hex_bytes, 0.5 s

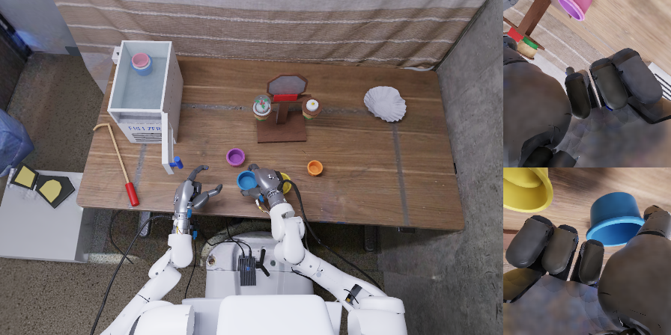R 3 1130 398, -43 89 16, -33 1 -94, 74, tips -59 -123 234, -61 -211 235, -22 -142 136, 2 -144 130, 17 -149 127. L -120 1080 392, 76 40 51, -59 11 80, 73, tips -81 129 216, -83 215 216, -40 149 120, -16 154 117, 1 158 112. Camera 1221, 1 93 38, 100 -1 0

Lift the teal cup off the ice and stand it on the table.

84E86E93682A7FE87A6BC800800800800800800800800800800800800800800800A3F9C86025968BA6A245280580F8028087EE803800800800800800800800800800
